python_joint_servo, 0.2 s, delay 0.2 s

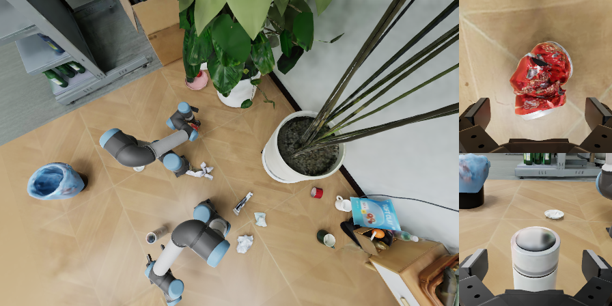R joints -339 -88 120 -72 -156 143, -343 -240 247, -4 97 -25, 100 5 0, 85. L joints -162 -101 140 -129 -90 -20, 265 433 96, 0 0 -100, 62 -78 0, 84. Camera 222 -190 1437, 12 19 -97, 85 -53 0
right.servo_j([-5.912, -1.537, 2.103, -1.258, -2.731, 2.490])
right.gripper.move(0.085)
left.servo_j([-2.830, -1.767, 2.448, -2.252, -1.572, -0.358])
left.gripper.move(0.084)

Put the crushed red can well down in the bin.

left.servo_j([-2.852, -1.733, 2.515, -2.352, -1.572, -0.380])
left.gripper.move(0.085)
